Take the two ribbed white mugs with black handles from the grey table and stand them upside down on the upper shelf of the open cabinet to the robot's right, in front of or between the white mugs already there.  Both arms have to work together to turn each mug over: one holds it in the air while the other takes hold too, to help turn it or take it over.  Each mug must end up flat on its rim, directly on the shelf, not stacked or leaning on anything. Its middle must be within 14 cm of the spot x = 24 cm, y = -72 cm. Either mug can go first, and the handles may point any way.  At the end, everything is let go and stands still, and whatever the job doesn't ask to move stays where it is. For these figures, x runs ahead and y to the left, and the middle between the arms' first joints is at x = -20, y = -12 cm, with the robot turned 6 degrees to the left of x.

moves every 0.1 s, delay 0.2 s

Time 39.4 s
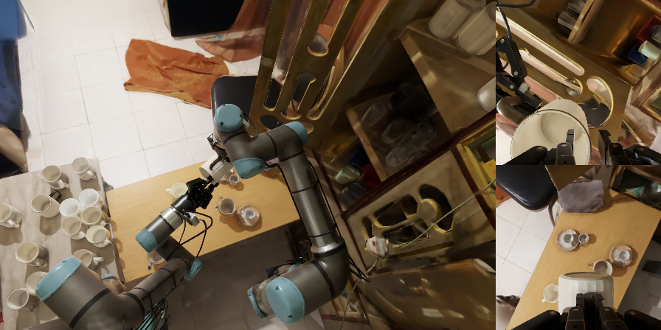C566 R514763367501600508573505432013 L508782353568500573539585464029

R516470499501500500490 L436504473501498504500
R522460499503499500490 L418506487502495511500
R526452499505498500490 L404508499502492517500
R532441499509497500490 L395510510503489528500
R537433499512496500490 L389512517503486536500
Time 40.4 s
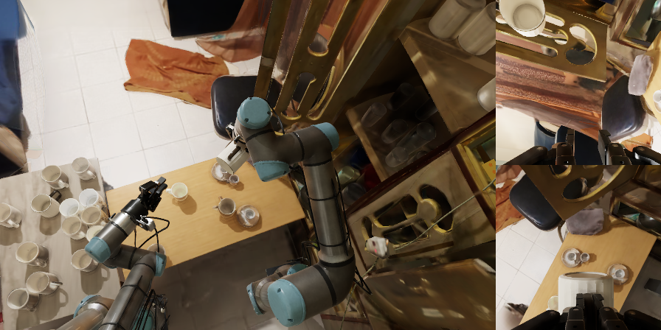C566 R532731367502596528578517439013 L454787353545529584496595469029

R555400499534492488490 L384516513485496554500
R555400499534492486490 L384518510481499551500
R556399498533493484490 L384519508478502549500
R556399498533494482490 L384520504475505545500
R556398497532495481490 L384522502472508542500
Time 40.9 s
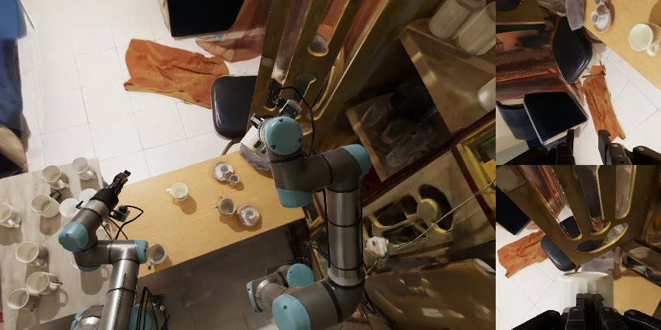C566 R546705367507582557584525452013 L423792358519557580453577457029

R556398497531497480490 L385523498470511537500
R556398497531498479490 L385525495468513533500
R556398497530500478490 L387527491466516528500
R556399496529502478490 L387528487465517523500
R556399496528505477490 L389531483464519518500
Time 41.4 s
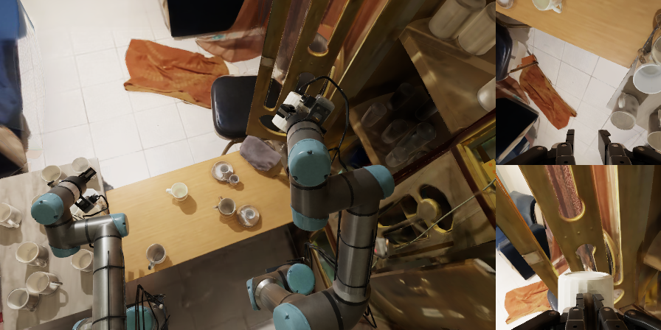C566 R563675367518557580591521464013 L388798358497581558424536446029

R556399495527508477490 L390532480464520513500
R557399495525514477490 L392537477464522507500
R558400497524518477490 L394542476465523503500
R564405501522526477490 L399552476469522498500
R569410504520531478490 L404560477473521495500
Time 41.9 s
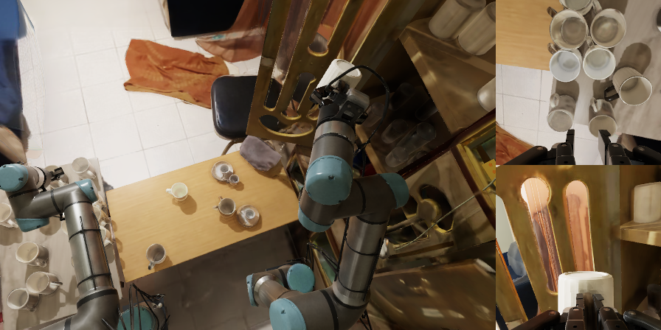C566 R581642367537522590591508460013 L352809353492597523409502458029

R576425513517534480490 L417571480479517494500
R582440520514535482490 L429579483484513494500
R581461526510531486490 L448580487489509495500
R580477531508527489490 L463579490493506497500
R573490532505520492490 L477569493496503498500
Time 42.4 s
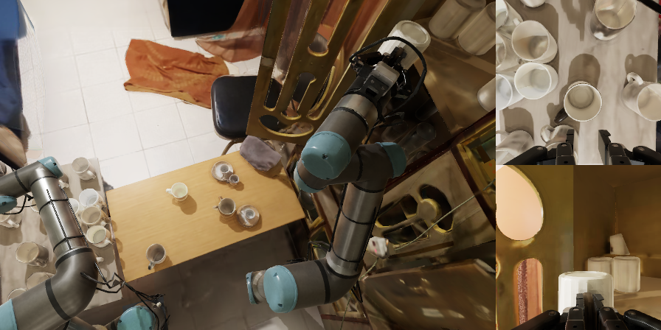C566 R604620372567497574574500433013 L329830348499600503404499473029

R567497531503515495490 L487560495498502499500
R557503527502509497490 L494543496
R549506523501505498490 L497528497
R539508517501503499490 L499516498
R531509513 L499509498
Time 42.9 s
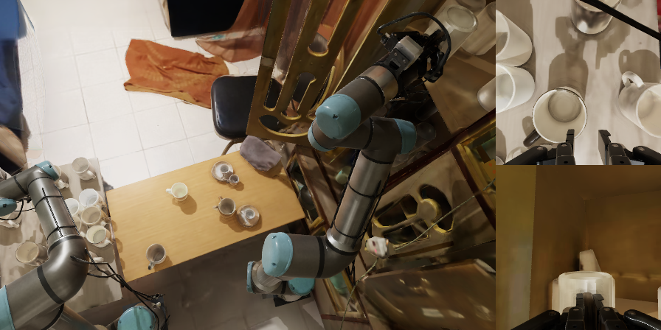C566 R621619380577491563564499423013 L324845347500600500403500475029

R520506507 L500504498
R512504504
R506502502
R503501500 L500498500
L500497500
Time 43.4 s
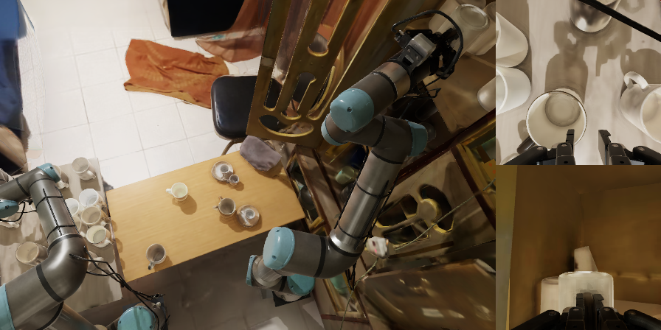C566 R629621383578490562563499422013 L324848346500600500403500475029

L500497500
L500497501
L500497501
L500498501
hold
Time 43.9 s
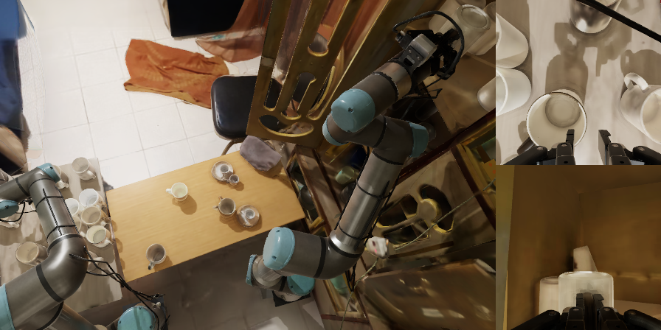C566 R629621383578490562563499422013 L324847346500600500403500475029

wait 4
R500501500
R501502501
R501503501
R502503501
R502503500
R502503500
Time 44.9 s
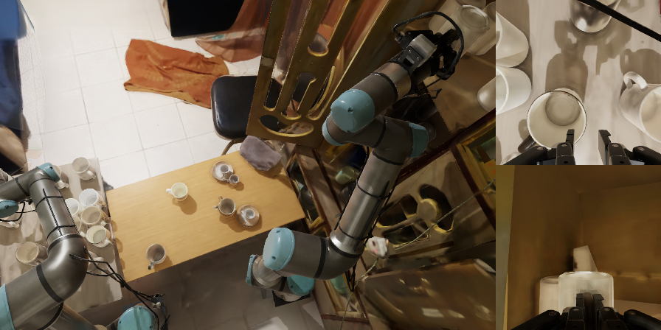C566 R629621383578490562563499422013 L324847346500600500403500475029

R502503500
R502504500
R501504500
R501504500
R501504500
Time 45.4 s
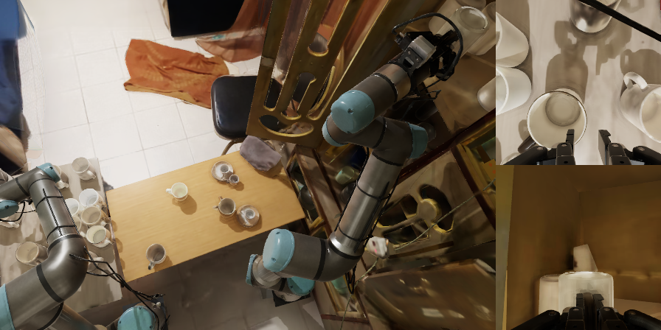C566 R629622383578490562563499422013 L324847346500600500403500475029

R501503500
R501503500
R501503500
R500504500
R500504500
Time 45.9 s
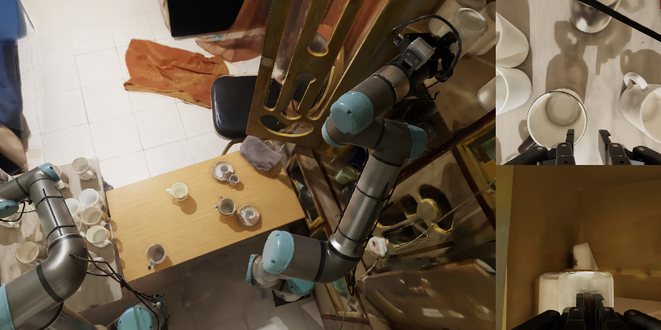C566 R630623383578490562563499422013 L324847346500600500403500475029

R500504500
R500503500
R500503500
R500503499
R500504499
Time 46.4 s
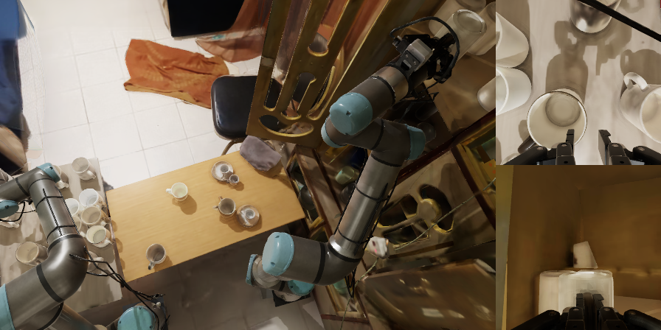C566 R630624383578490562563499422013 L324847346500600500403500475029

R500504499
R501504500
R501504500
R501505500
R501505501
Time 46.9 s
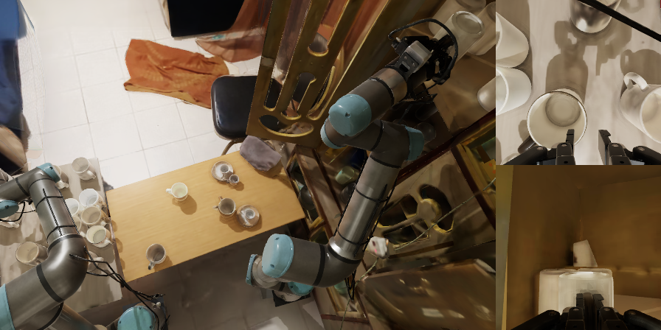C566 R629625383578490562563499422013 L324847346500600500403500475029

R500500500
R500500500
R500499500
hold
hold
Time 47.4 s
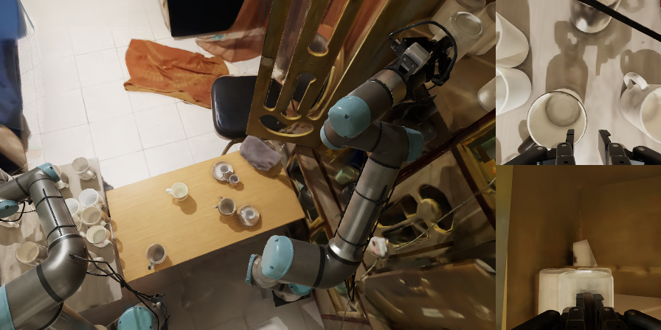C566 R629626383578490562563499422013 L324847346500600500403500475029

hold
hold
hold
R500500501500500500519 L500504498
R500500501500500500519 L501507495
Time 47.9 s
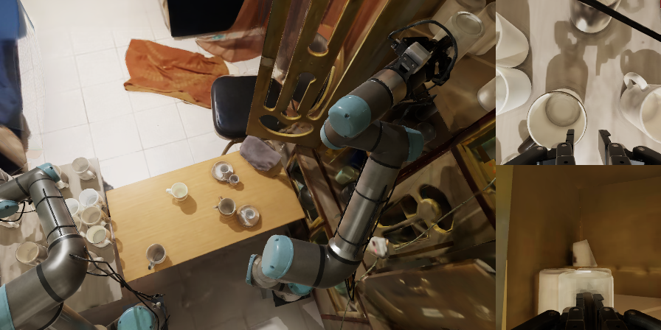C566 R629625383578490562563499422013 L324847346500600500403500475029

R500500500500500500519 L502514492
R500500500500500500519 L504520489
R496501497500500500514 L503525490
R492501494 L503529492
R482503486500500500505 L502529495
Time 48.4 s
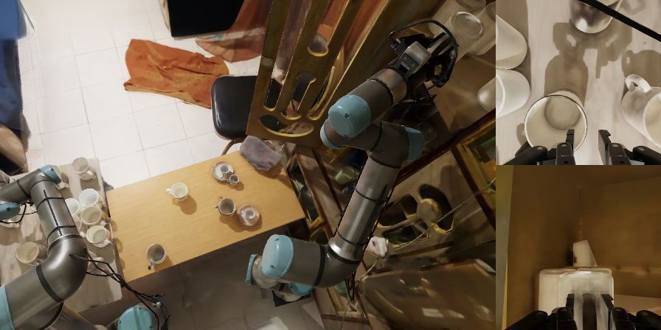C566 R629625383578490562563499422032 L325851344500600500403500475029

R474503479500500500505 L501529497
R461506470500498500505 L501525498
R451509464500496500505 L501521498
R441516461500492500500 L501515498499500500470
R433522461500488500500 L501509498499500500470
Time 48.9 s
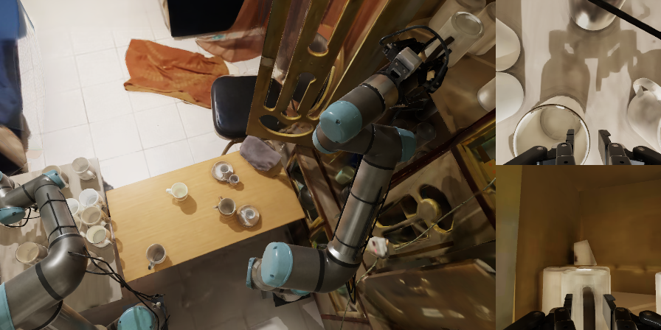C566 R622626378577490563563499422037 L325858344500600500403500475029

R433527465500487500500 L500505499499500500470
R435529470500486500500 L500503499
R445528476500489500500 L500502499500500500484
R453525481500491500500 L500502499500500500495
R468518487500495500500 L500502499500500500495
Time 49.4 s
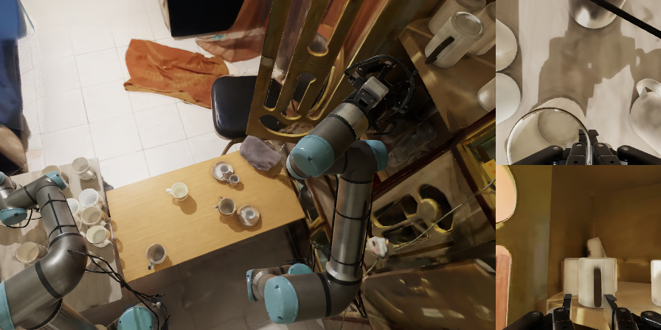C566 R601634367568490572573499431038 L325860343500600500403500476005

R479512491500497500500 L500502499500500500495
R489507495 L501502499
R495503497 L501502499
R498502498 L501502499
L501502499
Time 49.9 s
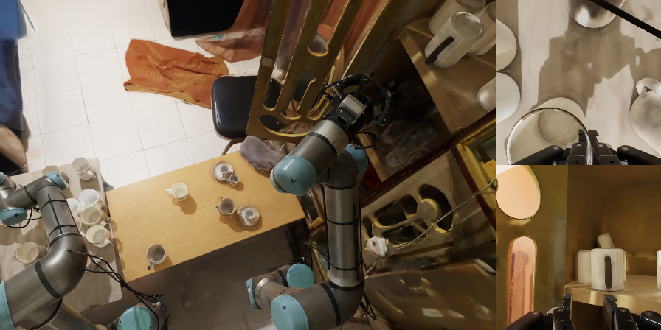C566 R594638364566490575575499434038 L325860343500600500403500476005

L501502499
L501502499
L501501499
L501501499
L501502499
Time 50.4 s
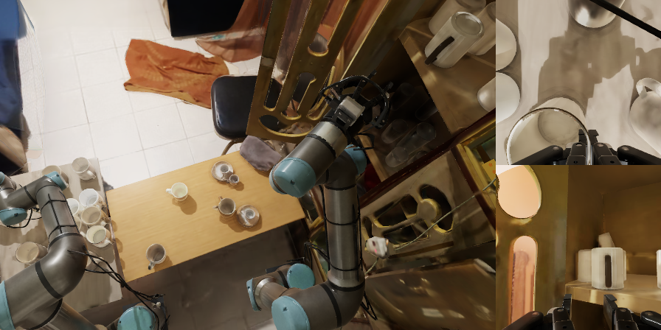C566 R594638364566490575575499434038 L325860343500600500403500476005

R497503501 L501494499
R494507501 L501487499
R489515502 L501473499
R485521502500499500500 L500459499
R479529503499497501500 L500440500
R475535503498496501500 L500427500
R469542502496493503500 L504412501
R465548503494490504500 L507401501
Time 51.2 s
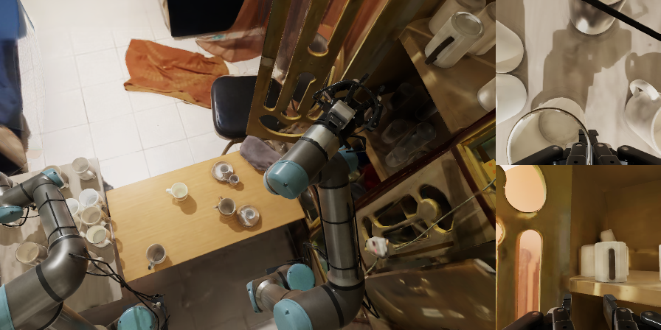C566 R589645364564491576576499436038 L325847343500600500403500476005

R461555503491486506500 L518395504503499501495
R457560504488483508500 L527393506505499502495
R455563504485481511500 L544399509510499504495
R454565504482481513500 L558406513515499505495
R454566503480482516500 L574421517521499506495
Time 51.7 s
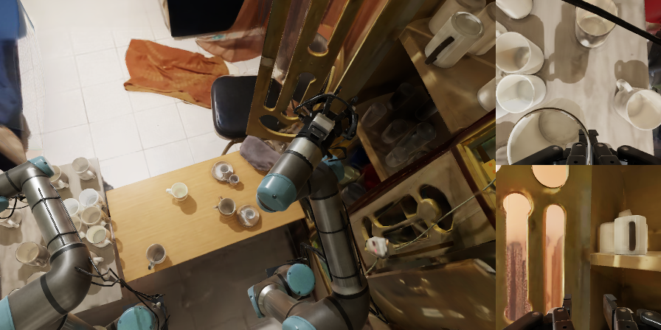C566 R579659365554501584584499446038 L329820345499600502403500475005

R454566502478483517500 L586435519525500506495
R454567502476485519500 L596451522529500504495
R454567501475487519500 L603464523532501502495
R455566500473489520500 L608474522533502499495
R455565500472491521500 L611480521534502496495
